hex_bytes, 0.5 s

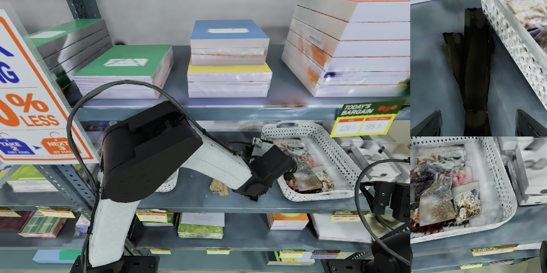R 406 364 226, 10 58 81, 99 -2 -11, 98. L 165 490 395, 25 59 77, 95 0 -31, 57. Camera 550, -1 67 75, 100 2 0

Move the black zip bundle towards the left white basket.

8008008008008008000006EA7FC9C18257AD7E36B7
